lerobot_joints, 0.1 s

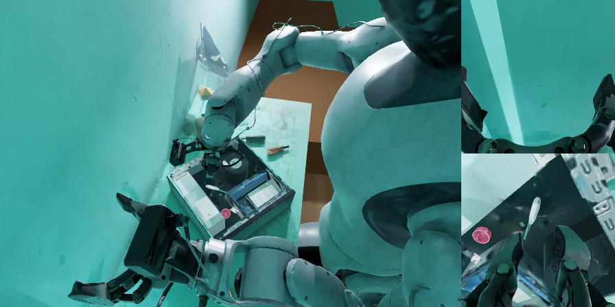R joints -22 -45 10 -107 -19 57 73, 387 -153 105, 16 3 -99, 10 -99 -1, 31. L joints 85 -90 -90 -141 87 -1 -37, 466 227 479, 98 -5 17, -6 -100 0, 121. Camera 266 355 857, 7 -61 -79, -99 -11 0
{"right_j1.pos": -22.0, "right_j2.pos": -45.3, "right_j3.pos": 10.1, "right_j4.pos": -106.9, "right_j5.pos": -18.6, "right_j6.pos": 56.7, "right_j7.pos": 72.8, "right_grip.pos": 26, "left_j1.pos": 84.8, "left_j2.pos": -90.1, "left_j3.pos": -89.6, "left_j4.pos": -140.9, "left_j5.pos": 87.4, "left_j6.pos": -1.3, "left_j7.pos": -36.7, "left_grip.pos": 100}

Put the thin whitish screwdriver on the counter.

{"right_j1.pos": -21.5, "right_j2.pos": -46.7, "right_j3.pos": 9.7, "right_j4.pos": -105.4, "right_j5.pos": -18.9, "right_j6.pos": 56.9, "right_j7.pos": 73.0, "right_grip.pos": 25, "left_j1.pos": 84.8, "left_j2.pos": -90.1, "left_j3.pos": -89.6, "left_j4.pos": -140.9, "left_j5.pos": 87.4, "left_j6.pos": -1.4, "left_j7.pos": -36.7, "left_grip.pos": 100}
